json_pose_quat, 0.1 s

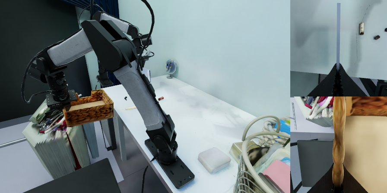R -274 -37 75, -3 25 -97, 100 2 -3, 4. L 220 196 122, 3 -33 -94, -100 -9 0, 4. Camera -223 -653 437, 42 77 -48, 88 -48 0
{"right": {"position": [-0.274, -0.037, 0.075], "rotation": [0.102, -0.697, -0.706, -0.079], "gripper": 0.004}, "left": {"position": [0.220, 0.196, 0.122], "rotation": [0.113, 0.730, -0.663, 0.122], "gripper": 0.004}}

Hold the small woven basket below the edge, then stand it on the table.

{"right": {"position": [-0.276, -0.019, 0.049], "rotation": [0.114, -0.693, -0.702, -0.118], "gripper": 0.000}, "left": {"gripper": 0.000}}
